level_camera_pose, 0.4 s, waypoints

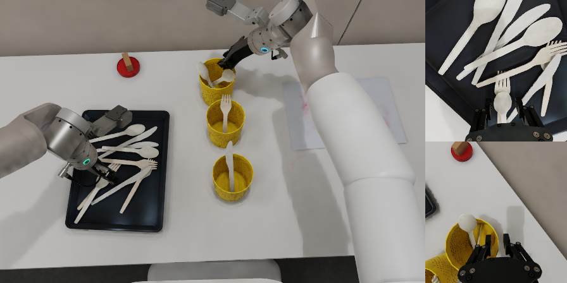R 30 739 523, -48 84 26, 50 2 86, 22. L -266 825 245, 1 100 0, 88 -1 -48, 42. Camera 852, 0 93 38, 100 0 0
R507685381452584526550502586022 L434706311501600500588499452042

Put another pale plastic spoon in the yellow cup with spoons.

R508687380453584526550502586022 L433708311501600500588500452043
